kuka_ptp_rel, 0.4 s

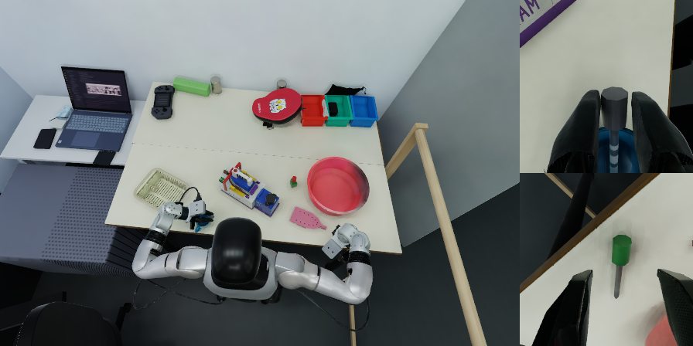R joints 33 -78 -25 -5 -35 -50 63, 154 -353 54, 14 -12 -98, 70 72 1, 41. L joints 6 63 -2 -17 -24 12 -72, 205 148 66, 14 -78 -61, -99 -17 0, 18. Camera -127 -45 1083, 47 1 -88, 6 -100 2

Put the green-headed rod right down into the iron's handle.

R: PTP_REL {A1 -8.92, A2 3.26, A3 11.95, A4 4.12, A5 -7.11, A6 4.20, A7 -3.51}
R: GRIP(40.7)
L: PTP_REL {A1 0.60, A2 0.77, A3 1.24, A4 0.19, A5 -0.84, A6 -0.32, A7 -0.71}
L: GRIP(30.6)
